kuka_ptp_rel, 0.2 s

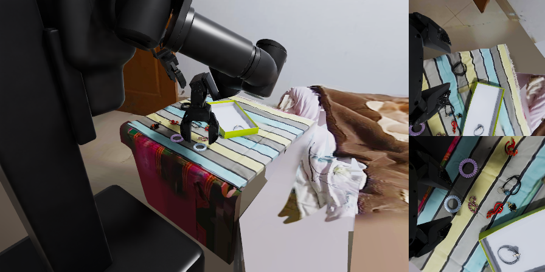R joints -61 -36 89 -99 -130 51 -67, 306 -94 22, 0 0 -100, 50 -87 0, 69. L joints -59 46 -60 -90 106 65 44, 505 200 119, 33 -12 -94, -34 -94 0, 78. Camera -368 -674 622, 65 54 -54, 64 -77 0

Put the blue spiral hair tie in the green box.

R: PTP_REL {A1 0.52, A2 0.51, A3 0.23, A4 1.12, A5 1.41, A6 0.03, A7 1.20}
R: GRIP(69.9)
L: GRIP(77.2)
